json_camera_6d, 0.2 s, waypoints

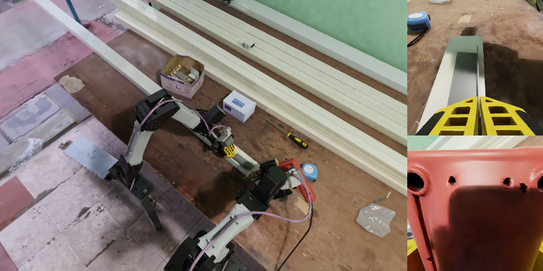R 270 132 981, 55 -31 77, 47 88 2, 74. L 118 82 1182, 68 73 0, -67 62 -40, 2. Camera 1107, 0 -53 -85
{"right": {"position": [0.270, 0.132, 0.981], "rotation": [0.691, -0.350, -0.633, 0.468, 0.883, 0.022], "gripper": 0.074}, "left": {"position": [0.118, 0.082, 1.182], "rotation": [0.293, -0.276, -0.916, -0.673, 0.621, -0.402], "gripper": 0.002}}

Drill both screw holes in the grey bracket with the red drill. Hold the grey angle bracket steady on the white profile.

{"right": {"position": [0.261, 0.086, 0.965], "rotation": [0.509, -0.408, -0.758, 0.673, 0.738, 0.055], "gripper": 0.032}, "left": {"position": [0.118, 0.082, 1.182], "rotation": [0.294, -0.277, -0.915, -0.672, 0.620, -0.404], "gripper": 0.000}}
